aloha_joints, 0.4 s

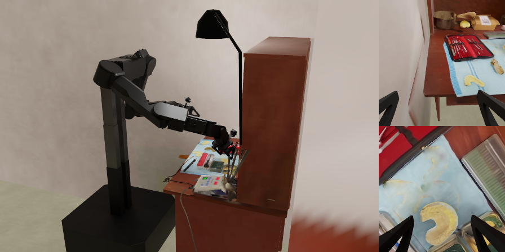R joints -61 7 60 -27 -41 41 50, 617 -66 44, 19 31 -93, 87 -50 1, 75. L joints -22 -6 3 123 5 1 -31, 333 241 124, 93 3 -35, 2 -100 -2, 99. Camera 1010 -1656 804, -33 88 -34, 93 35 0
[-0.385, -0.101, 0.052, 2.144, 0.092, 0.022, -0.549, 0.99, -1.070, 0.122, 1.044, -0.475, -0.712, 0.711, 0.867, 0.75]

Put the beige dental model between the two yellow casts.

[-0.385, -0.101, 0.052, 2.144, 0.092, 0.022, -0.549, 0.99, -1.059, 0.119, 1.047, -0.465, -0.708, 0.721, 0.862, 0.76]
